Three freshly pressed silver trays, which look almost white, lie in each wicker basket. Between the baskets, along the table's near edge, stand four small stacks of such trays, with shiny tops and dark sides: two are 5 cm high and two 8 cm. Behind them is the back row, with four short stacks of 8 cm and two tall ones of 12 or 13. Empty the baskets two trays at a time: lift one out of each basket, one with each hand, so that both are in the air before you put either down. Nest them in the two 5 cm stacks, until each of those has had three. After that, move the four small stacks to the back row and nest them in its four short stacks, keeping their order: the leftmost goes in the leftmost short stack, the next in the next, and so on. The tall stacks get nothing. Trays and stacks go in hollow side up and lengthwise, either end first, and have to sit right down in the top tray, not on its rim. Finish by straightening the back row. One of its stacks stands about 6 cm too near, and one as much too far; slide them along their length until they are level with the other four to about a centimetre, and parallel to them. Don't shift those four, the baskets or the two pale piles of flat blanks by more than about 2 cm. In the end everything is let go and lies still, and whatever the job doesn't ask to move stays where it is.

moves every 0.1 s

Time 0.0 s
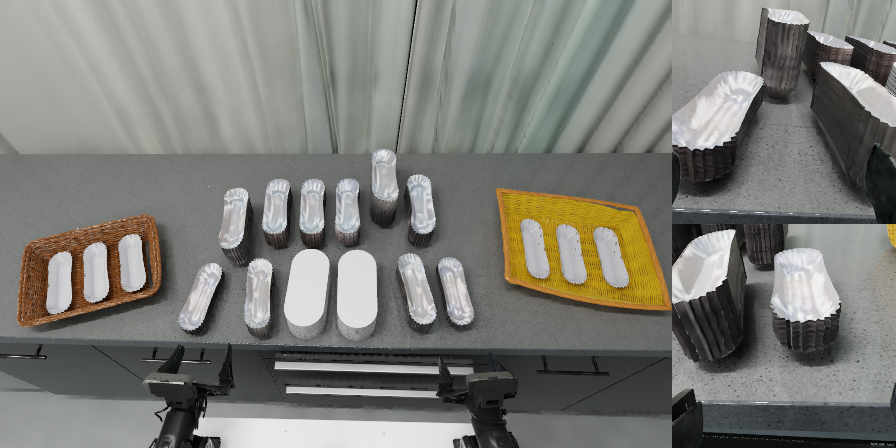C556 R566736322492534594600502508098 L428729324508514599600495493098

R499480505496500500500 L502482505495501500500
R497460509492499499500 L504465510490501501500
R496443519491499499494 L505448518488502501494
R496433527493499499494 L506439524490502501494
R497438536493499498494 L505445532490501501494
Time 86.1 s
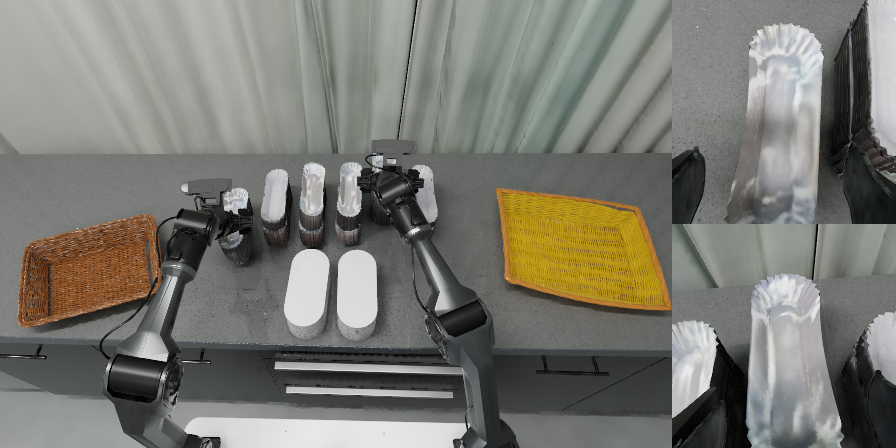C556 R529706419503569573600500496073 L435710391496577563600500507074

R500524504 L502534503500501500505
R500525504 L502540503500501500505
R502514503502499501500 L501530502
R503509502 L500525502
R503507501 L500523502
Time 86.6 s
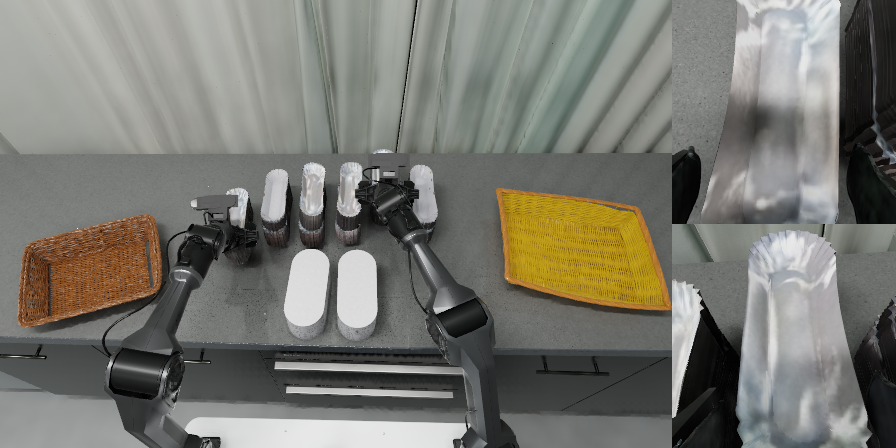C556 R528717419502570571600499499073 L436724391497578562600499506078

R504505501 L500520502
R504504501 L500516501
R504500501 L500508501
R504498501 L500502501
R504498500
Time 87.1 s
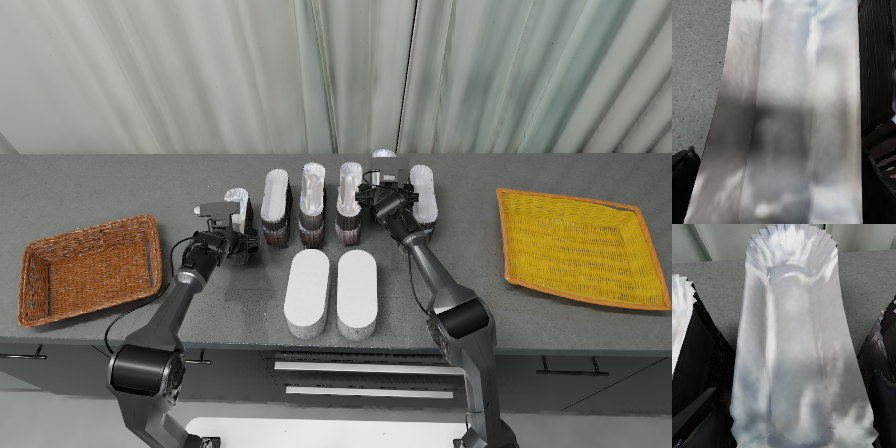C556 R528719420501569572600500498073 L435729391497578563600499506078

R504498500
R504498500
R504498500
R504497500501500500472 L501499500500500500467
R502497500501500500472 L501499499500500500467
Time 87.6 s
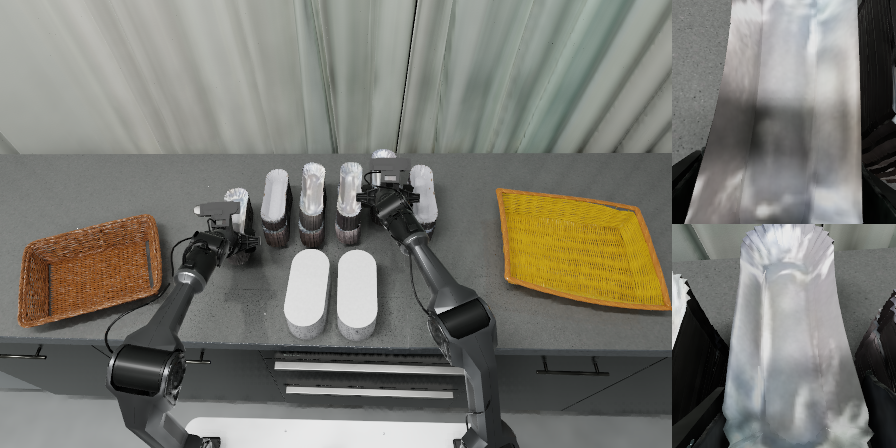C556 R529720420501569572600500498065 L435729391496578563600500506063

R501496500501500500481 L501499499500500500480
R501496500501500500481 L500500500500500500486
R501497500501500500481 L500500500500500500486
R501497500 L500500500500500500486
R501501495500500500490 L501494507501500500490
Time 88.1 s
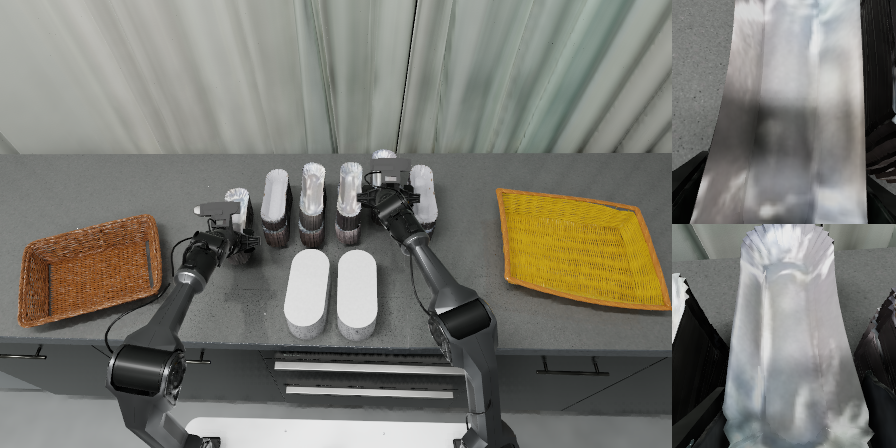C556 R529720419501569572600500498065 L435729391496578563600500506060

R502505489498500499490 L501488514503500500490
R501505485 L501488518503501500490
R499504484 L500488519503502500490
R497504483 L499488519503503500490
R495504483 L498487519503503499490
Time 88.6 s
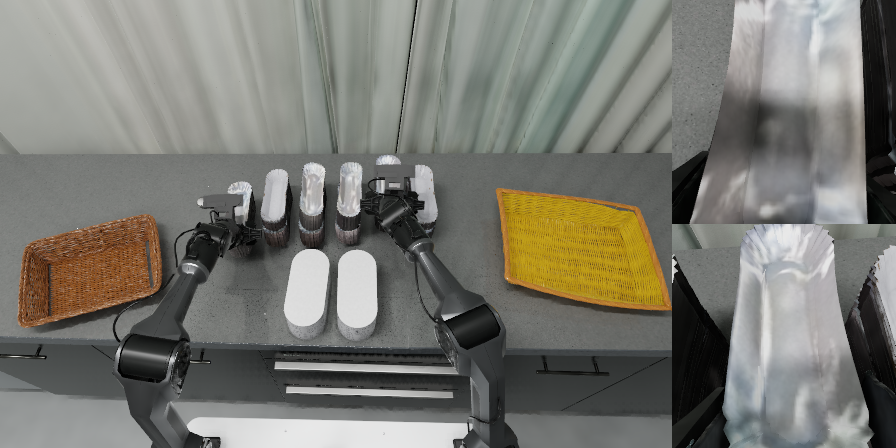C556 R531720414503570572600499497065 L436729397497578563600501504060

R494503483500498500490 L498487519503503499490
R494503484 L498487519503503499490
R494503484 L497490518502503500490
R494504484 L497491517502503500490
R493501486500499501490 L497496514501503499490
